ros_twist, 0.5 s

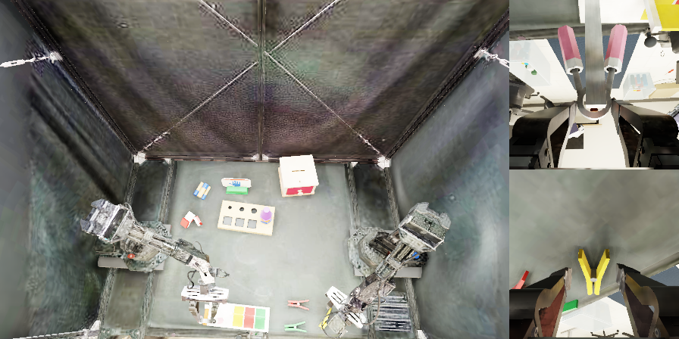R -230 -290 36, -27 25 -93, -70 -72 0, 48. L -261 173 155, -73 1 -69, -4 -100 3, 38. Camera -231 -4 1239, 44 2 -90, 3 -100 -1

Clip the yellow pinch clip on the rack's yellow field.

right_twist: {linear: {x: 0.000, y: 0.000, z: 0.000}, angular: {x: 0.00, y: 0.00, z: 0.00}}
right_gripper: {position: 0.049}
left_twist: {linear: {x: 0.021, y: -0.002, z: -0.009}, angular: {x: 0.00, y: 0.00, z: 0.00}}
left_gripper: {position: 0.000}
